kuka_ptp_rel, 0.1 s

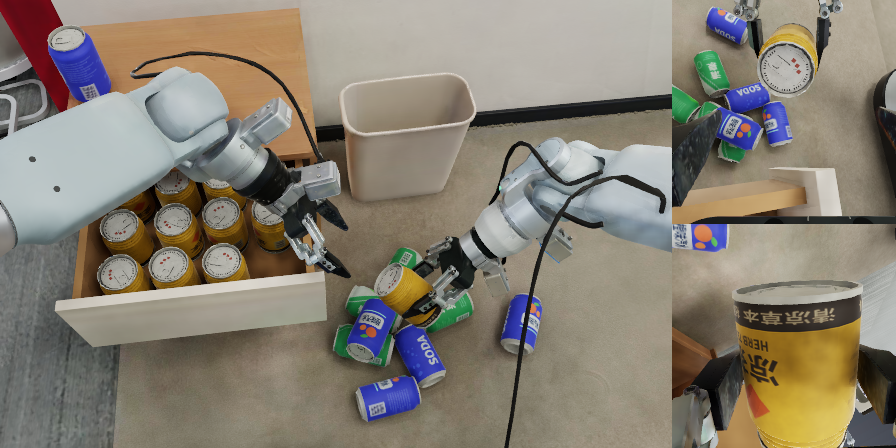R joints 46 42 -119 84 -98 3 56, 427 -169 348, -15 71 -68, -90 20 40, 65. L joints 139 71 -86 -69 -79 19 64, 471 -83 449, -33 -59 -73, -94 14 31, 95. Camera 86 1 1193, 50 -9 -86, -17 -98 0

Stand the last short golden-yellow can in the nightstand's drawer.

R: PTP_REL {A1 0.08, A2 0.01, A3 0.17, A4 -0.08, A5 -0.10, A6 -0.50, A7 0.46}
R: GRIP(23.5)
L: PTP_REL {A1 0.27, A2 -0.04, A3 -0.17, A4 0.02, A5 -0.51, A6 0.15, A7 -0.22}
L: GRIP(95.4)
